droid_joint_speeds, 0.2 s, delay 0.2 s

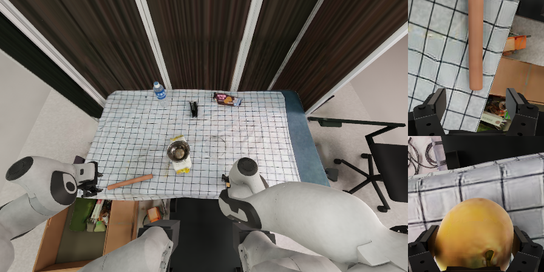R joints 8 2 12 -169 -1 167 165, 295 -141 37, -4 -1 -100, 15 99 -2, 68. L joints 26 -18 21 -161 11 143 65, 257 510 153, 0 0 -100, -95 -30 0, 60. Camera 192 0 874, 41 3 -91, 4 -100 -2

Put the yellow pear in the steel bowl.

[0.05, -0.71, 0.08, -0.05, 0.42, -0.65, -0.42, 0.68, 0.00, 0.00, 0.00, 0.00, 0.00, 0.00, 0.00, 0.30]
